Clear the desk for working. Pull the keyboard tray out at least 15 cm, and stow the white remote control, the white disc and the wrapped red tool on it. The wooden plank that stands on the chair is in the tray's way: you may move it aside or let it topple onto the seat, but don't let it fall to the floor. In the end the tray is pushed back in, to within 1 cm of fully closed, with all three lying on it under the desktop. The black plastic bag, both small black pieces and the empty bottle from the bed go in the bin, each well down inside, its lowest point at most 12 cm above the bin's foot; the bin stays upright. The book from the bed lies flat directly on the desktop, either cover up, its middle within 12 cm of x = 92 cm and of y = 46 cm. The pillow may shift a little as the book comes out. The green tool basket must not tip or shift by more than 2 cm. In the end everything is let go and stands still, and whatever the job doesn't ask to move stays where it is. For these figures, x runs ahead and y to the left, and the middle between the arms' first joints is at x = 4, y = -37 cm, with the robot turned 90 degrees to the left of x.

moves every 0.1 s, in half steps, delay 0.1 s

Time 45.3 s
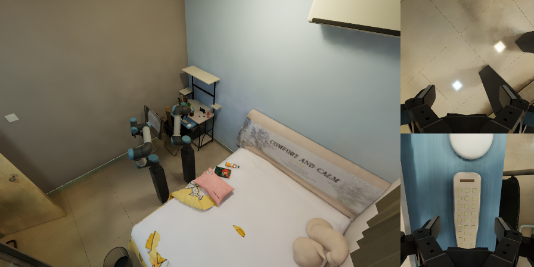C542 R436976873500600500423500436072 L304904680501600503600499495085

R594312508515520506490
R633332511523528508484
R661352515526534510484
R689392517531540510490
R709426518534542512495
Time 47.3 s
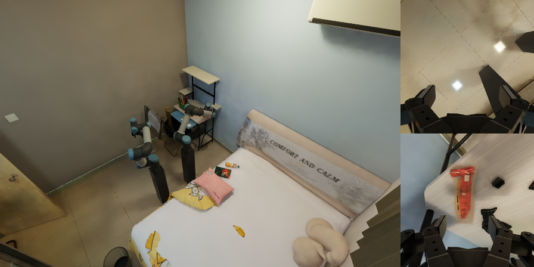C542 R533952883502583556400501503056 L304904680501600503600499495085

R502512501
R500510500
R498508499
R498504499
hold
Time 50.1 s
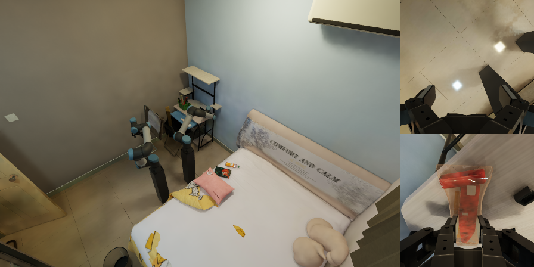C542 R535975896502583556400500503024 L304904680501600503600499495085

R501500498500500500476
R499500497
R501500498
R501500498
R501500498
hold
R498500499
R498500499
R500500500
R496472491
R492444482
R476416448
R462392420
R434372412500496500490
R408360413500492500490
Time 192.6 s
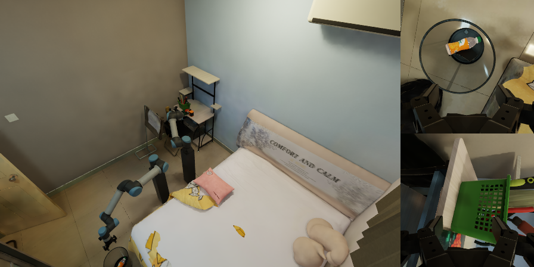C542 R403960918532532589511405530065 L264999413506599484551511585076

hold
hold
hold
hold
hold
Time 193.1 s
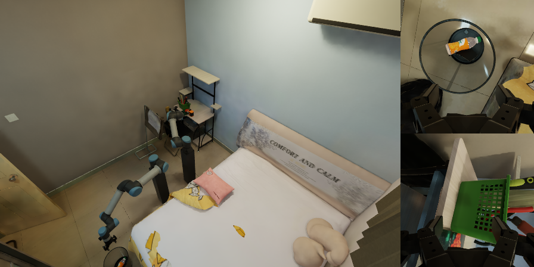C542 R403960918532532589510405530065 L264999413506599484551511585076

hold
hold
hold
hold
R499504502
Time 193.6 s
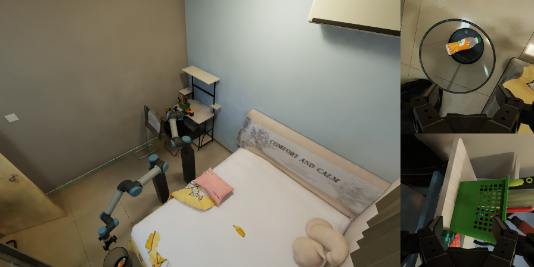C542 R403959918532531589510405529065 L264999413506599484551511585076

R500504500
hold
hold
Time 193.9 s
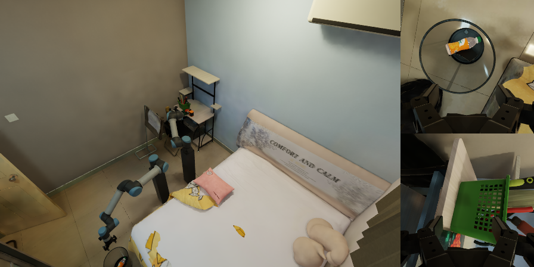C542 R403960918532531589510405529065 L264999413506599484551511585076

done
